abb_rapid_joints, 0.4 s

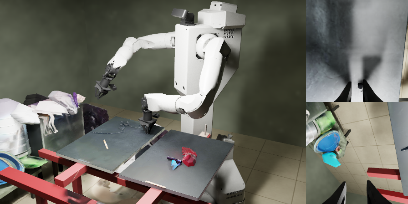R joints -79 -46 95 100 57 48 67, 651 -170 207, 45 -19 -87, -31 88 -35, 25. L joints 49 42 -89 -111 -35 18 77, 381 66 12, 0 0 -100, -58 82 0, 13. Camera 949 1773 875, -31 -89 -34, -94 33 0
T_ROB_R: MoveAbsJ [-79.1,-46.0,95.0,100.5,57.2,47.7,67.0], vmax, fine, tool0;
T_ROB_R: g_MoveTo 24.6;
T_ROB_L: MoveAbsJ [49.0,42.1,-88.7,-111.3,-35.3,17.6,76.7], vmax, fine, tool0;
T_ROB_L: g_MoveTo 13.4;

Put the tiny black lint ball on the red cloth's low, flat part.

T_ROB_R: g_MoveTo 25.2;
T_ROB_L: MoveAbsJ [48.6,42.1,-88.8,-111.1,-35.2,17.4,76.7], vmax, fine, tool0;
T_ROB_L: g_MoveTo 0.0;
